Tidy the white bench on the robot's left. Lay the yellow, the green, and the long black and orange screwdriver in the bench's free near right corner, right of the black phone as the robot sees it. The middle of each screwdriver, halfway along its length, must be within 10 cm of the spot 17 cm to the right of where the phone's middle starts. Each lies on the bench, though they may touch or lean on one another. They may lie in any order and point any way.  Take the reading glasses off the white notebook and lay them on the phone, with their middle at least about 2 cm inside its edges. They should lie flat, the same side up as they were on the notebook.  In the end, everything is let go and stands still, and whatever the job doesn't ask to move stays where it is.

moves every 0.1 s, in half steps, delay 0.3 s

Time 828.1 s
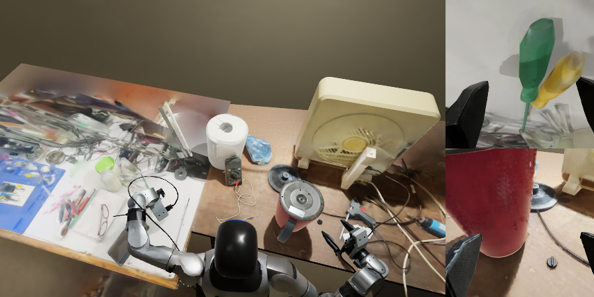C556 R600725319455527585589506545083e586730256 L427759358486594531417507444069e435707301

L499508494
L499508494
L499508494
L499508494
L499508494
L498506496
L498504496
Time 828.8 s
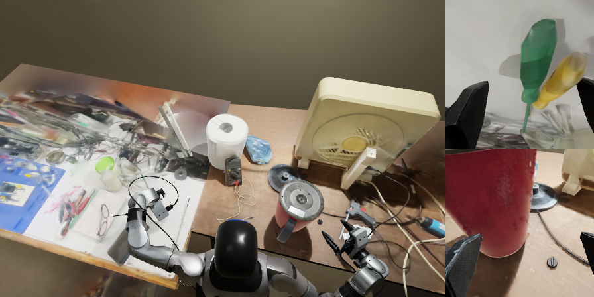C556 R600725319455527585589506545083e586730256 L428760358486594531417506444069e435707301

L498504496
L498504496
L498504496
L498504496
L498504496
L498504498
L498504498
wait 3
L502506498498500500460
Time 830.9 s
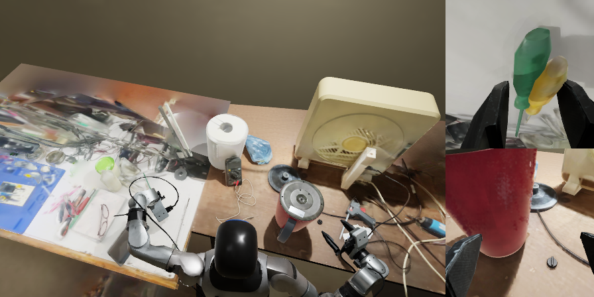C556 R600725319455527585589506545083e586730256 L427758357485595529417504445035e434706298

L544480388504538485490
L549496378503540490490
L548506374500538496490
L547510380496534500490
L546512386492530505490
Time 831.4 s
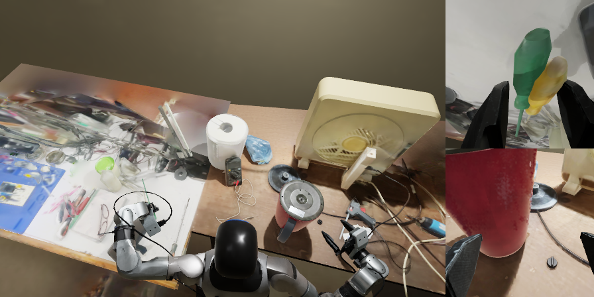C556 R600725319455527585589506545083e586730256 L429749336497594535410513459035e432702280

L541514399493524507490
L538516405495522511490
L530530426495516511490
L524544441493514509490
L516550466492508505490
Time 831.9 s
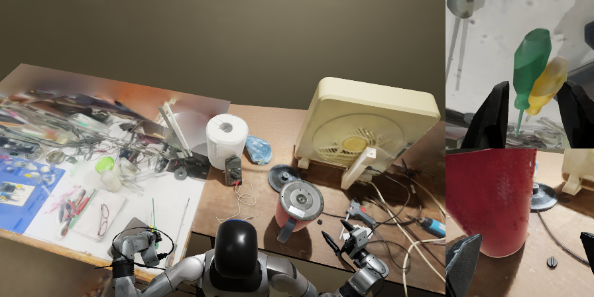C556 R600725319455527585589506545083e586730256 L437749313501593536404510475035e437705259

L508550479492504503490e507520487
L505542489494502501490e504506496
L501534494
L501520494
L502512496
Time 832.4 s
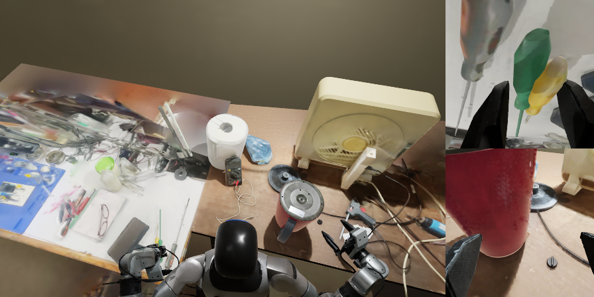C556 R600725319455527585589506545083e586730256 L440758306499594535402506480035e440712251

L502506496
L502504496
L502502496
L502502496
L502502496
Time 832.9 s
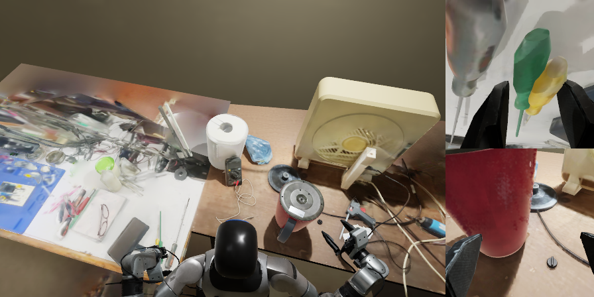C556 R600725319455527585589506545083e586730256 L440760306499594535402506480035e440713251

L502502496
L502502496
L502502496
L502502496
L502502496
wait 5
L500502500500500500514
L500502500498502500510
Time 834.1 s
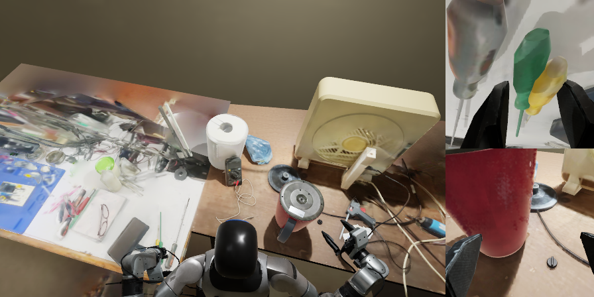C556 R600725319455527585589506545083e586730256 L440760305499594534402506480035e440712251

L500502500500500500508
hold
hold
hold
L500482500
L500462500
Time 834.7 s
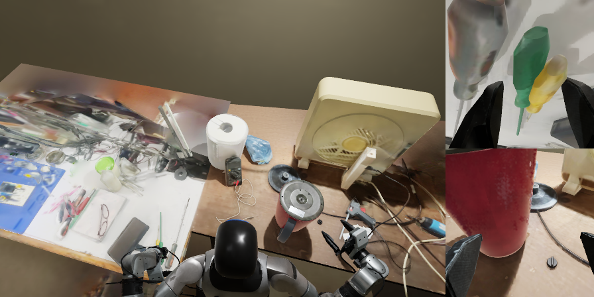C556 R600725319455527585589506545083e586730256 L440760305499594534402506481044e441711251

L493432507500488498500
L483412514500476496500e520402514
L469428526501450494500e525396521
L456448539505430491500
L449472544507416489500
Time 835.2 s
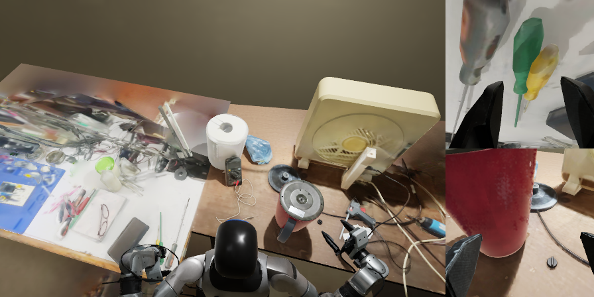C556 R600725319455527585589506545083e586730256 L439752304497596529404505474044e442703253

L444480543505412487500
L444486539502410486500
L442486537502410484500
L440484535504410481500
L440484535506412481500
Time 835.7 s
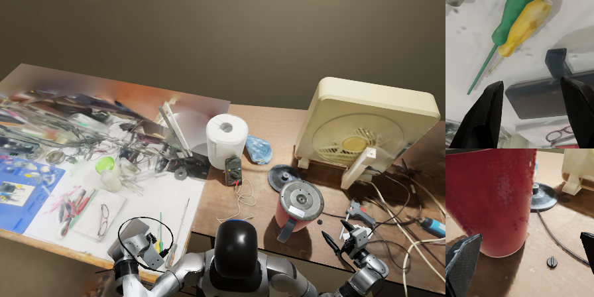C556 R600725319455527585589506545083e586730256 L429747310490597522433509427044e445686261

L440482537506412481500
L440482537508414481500
L438480539512414479500e471528525
L438478539516414478500e470536519
L438478535517414476500
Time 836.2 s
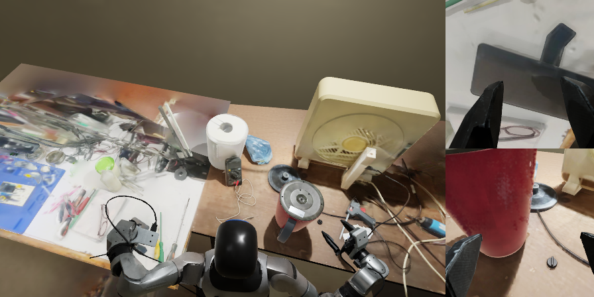C556 R600725319455527585589506545083e586730256 L418747315493599512492511401044e442683273

L435478528515414476500
L435478533522418477500
L436476535526418479500
L435474533530418481500
L435474533532418482500
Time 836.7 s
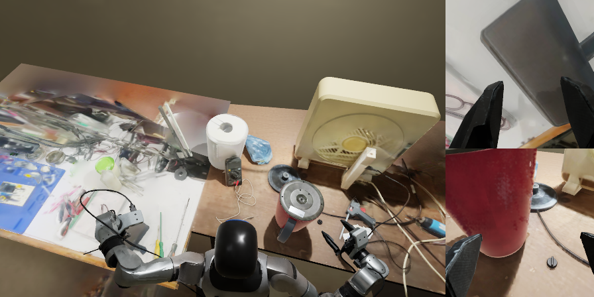C556 R600725319455527585589506545083e586730256 L407746322503598517552513416044e436690280

L435474533537420486500
L433474534539422488500
L435474531541426491500
L437474531542428495500
L444474524538438500500
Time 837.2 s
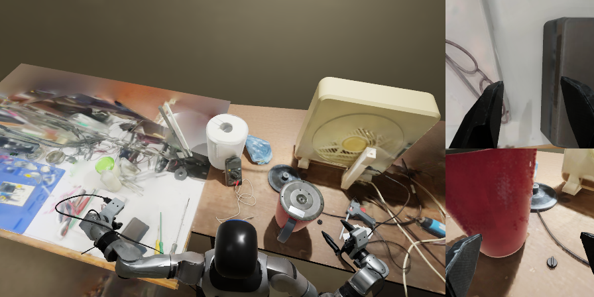C556 R600725319455527585589506545083e586730256 L395745330501593537591515461044e433696285

L452480518532446500500
L461484510524460501500
L471486507520470502500
L480488502512484503500
L486486500508490503500
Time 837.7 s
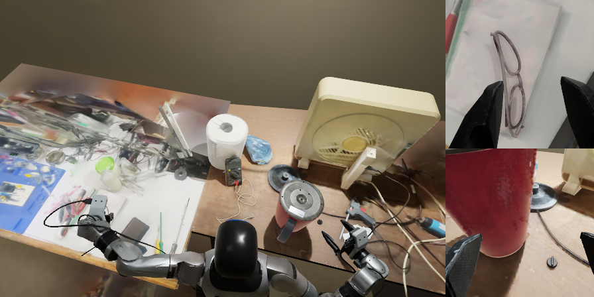C556 R600725319455527585589506545083e586730256 L386742336483582555598517506044e433698287

L489484495504494504500
L490484497504496502500
L492484497
L490482497504496504500
L490482497504498504500
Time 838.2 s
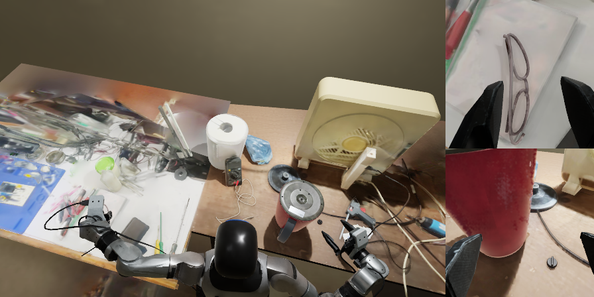C556 R600725319455527585589506545083e586730256 L385743337480580556598516512044e432699287

L490482497505498506500
L490482497505498506500
L490484497504498504500
L489482495504496504500
L487482495504496504500
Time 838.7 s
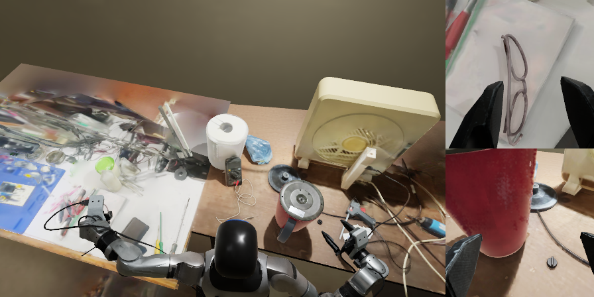C556 R600725319455527585589506545083e586730256 L385743337480580557598515512044e432699287

L490484497504496504500
L490482497505496506500
L490482497504498504500
L492484497504498504500
L490482497504498504500
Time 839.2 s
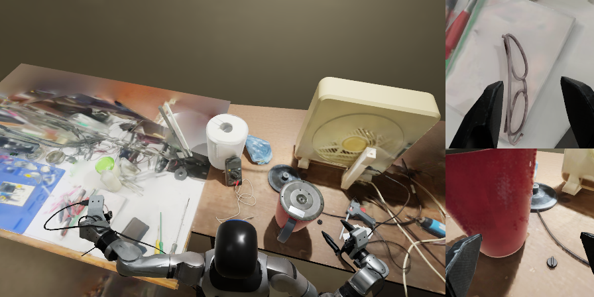C556 R600725319455527585589506545083e586730256 L384743337480580556598516513044e432699287

L490484499504498504500
L488482497505498506500
L490482499505496506500
L490484499504498504500
L490484497504498504500
